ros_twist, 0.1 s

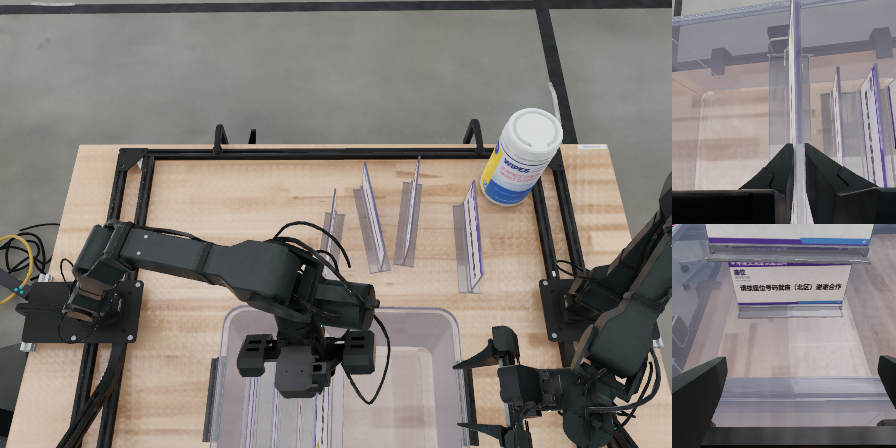R -188 -181 188, 2 88 -47, 100 -2 0, 80. L -182 42 242, -50 -15 -85, 2 98 -19, 4. Camera -312 16 1037, 44 0 -90, -1 -100 0

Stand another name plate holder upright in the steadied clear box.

right_twist: {linear: {x: -0.002, y: 0.000, z: -0.004}, angular: {x: 0.00, y: 0.00, z: 0.00}}
right_gripper: {position: 0.080}
left_twist: {linear: {x: -0.009, y: -0.026, z: -0.133}, angular: {x: 0.25, y: -0.06, z: 0.03}}
left_gripper: {position: 0.000}
